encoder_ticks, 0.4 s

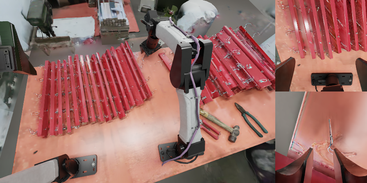R joints 7 141 125 -52 7 68, 550 -155 34, 38 -7 -92, -83 -47 -30, 29. L joints 10 85 109 -88 5 9, 270 272 298, 45 -1 -89, -1 -100 1, 87. Camera 61 -12 553, 41 -11 -90, -14 -99 6
2124,3651,3465,1456,2122,2824,29,2162,3014,3293,1048,2109,2154,87

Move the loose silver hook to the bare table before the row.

2118,3641,3382,1529,2128,2817,29,2162,3014,3293,1048,2109,2154,87
